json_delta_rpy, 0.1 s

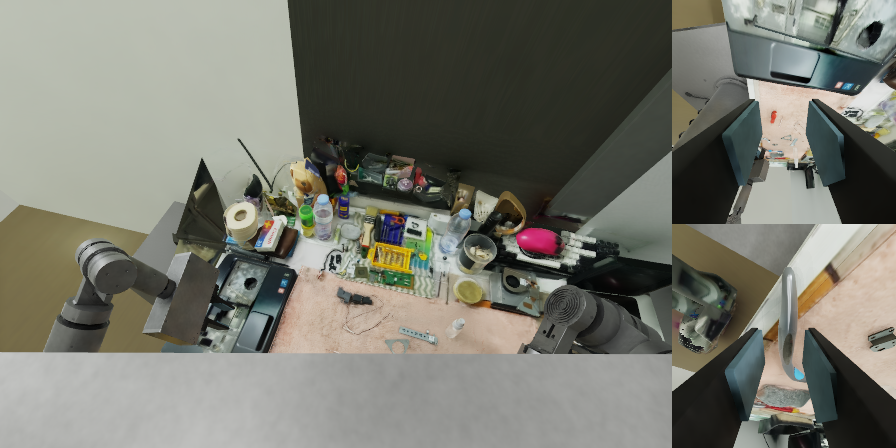R 105 -271 31, 13 -27 -95, 90 44 -1, 28. L 291 240 194, -3 -41 -91, 100 -9 0, 34. Base. Camera 72 1 875, 56 0 -83, 0 -100 1

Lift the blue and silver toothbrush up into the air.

{"right": {"position": {"x": 0.8, "y": 0.3, "z": -2.0}, "grip": 0.34}}
